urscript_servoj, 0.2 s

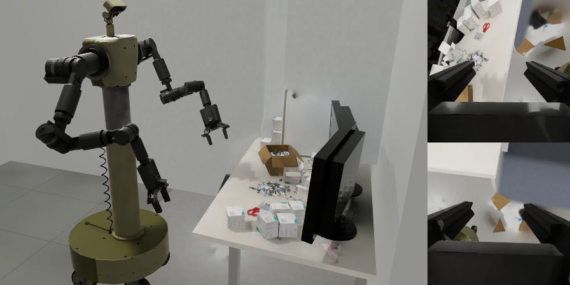R joints -88 45 96 -101 44 83 4, 514 -524 110, 35 0 -94, 0 -100 0, 78. L joints -115 -97 139 -87 -14 67 37, 612 31 206, 41 -50 -76, -90 -13 -41, 78. Torso joints 278. Base. Camera 1038 -1798 888, -23 91 -34, 97 24 0
servoj([-1.5398, 0.7934, 1.6695, -1.7648, 0.7710, 1.4488, 0.0673]) # right
rq_move(0) # right
servoj([-2.0054, -1.6890, 2.4287, -1.5187, -0.2390, 1.1763, 0.6395]) # left
rq_move(0) # left
set_torso([0.278])
set_base([0.000, 0.000, 0.0000])

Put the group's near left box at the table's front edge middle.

set_base([0.010, -0.001, 0.0084])
